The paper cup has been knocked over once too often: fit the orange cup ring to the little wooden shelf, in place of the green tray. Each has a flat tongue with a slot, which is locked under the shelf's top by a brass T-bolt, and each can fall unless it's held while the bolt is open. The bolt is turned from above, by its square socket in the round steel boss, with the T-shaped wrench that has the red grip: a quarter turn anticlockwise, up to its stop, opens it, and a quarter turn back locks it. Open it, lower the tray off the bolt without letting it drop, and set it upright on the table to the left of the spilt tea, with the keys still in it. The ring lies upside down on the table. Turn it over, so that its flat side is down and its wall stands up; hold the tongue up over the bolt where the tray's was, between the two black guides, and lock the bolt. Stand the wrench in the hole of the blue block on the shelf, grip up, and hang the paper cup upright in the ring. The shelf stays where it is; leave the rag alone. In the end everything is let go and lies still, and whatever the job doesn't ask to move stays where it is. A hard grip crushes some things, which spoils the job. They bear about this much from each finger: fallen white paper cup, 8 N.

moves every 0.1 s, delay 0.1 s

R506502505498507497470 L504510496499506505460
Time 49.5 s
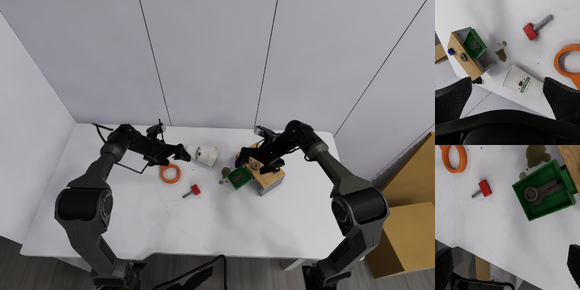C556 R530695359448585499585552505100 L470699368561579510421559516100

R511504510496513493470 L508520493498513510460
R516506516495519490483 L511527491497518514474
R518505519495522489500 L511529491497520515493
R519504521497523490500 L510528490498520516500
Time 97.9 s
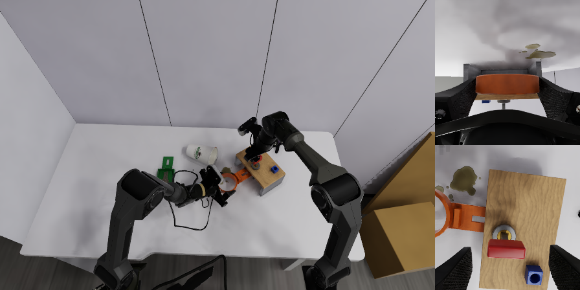C556 R540704378492598519576493565067 L515733364571553546447498585082

L511507503497498500490
L509506502497498500490
L508506502497498500490
L508506502497498500490
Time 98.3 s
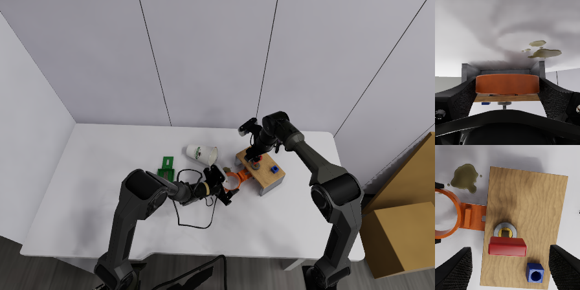C556 R540704378492598518576494565067 L519733365571553546447498585082

L508506502498498500490
L507506502498498500490
L505506501498498500490
L502506500
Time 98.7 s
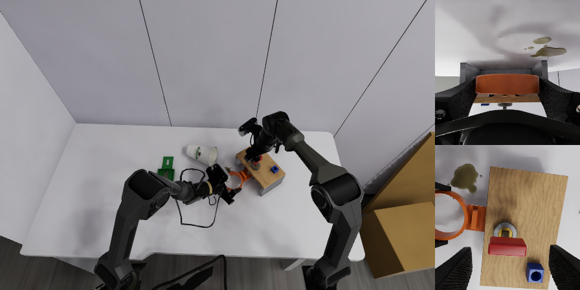C556 R540704378492598518576494565067 L521734366571553547446498584082

L501505499
L500505498
L500505498
L500505499
L500505499
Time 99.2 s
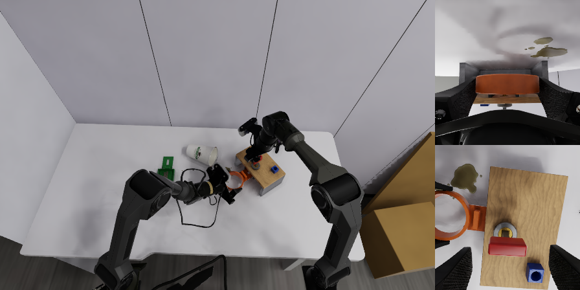C556 R540704378492598518576494565067 L522734366571553547446499584082

L500504499
hold
hold
hold
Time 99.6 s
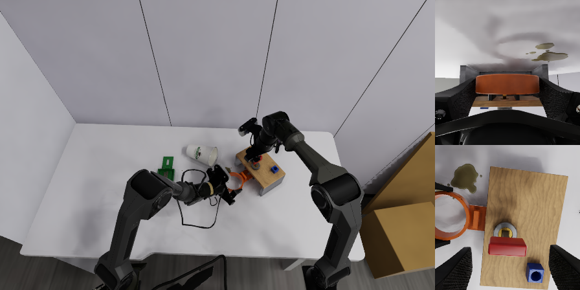C556 R540704378492598518576494565067 L522735366570554547445499584082

hold
L503498500
L506496499500499499490
L507495499
L507493500
L507491501
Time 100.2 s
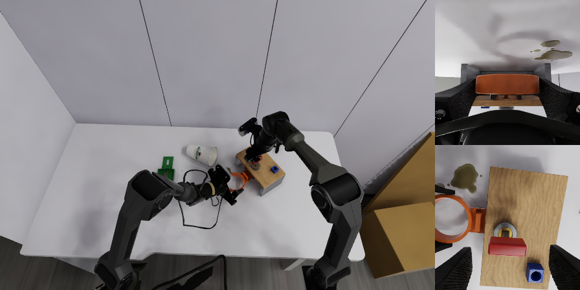C556 R540704378492598518576494565067 L523735365570554547444500583082

L505492501
L503492501
L501492502
L501492502
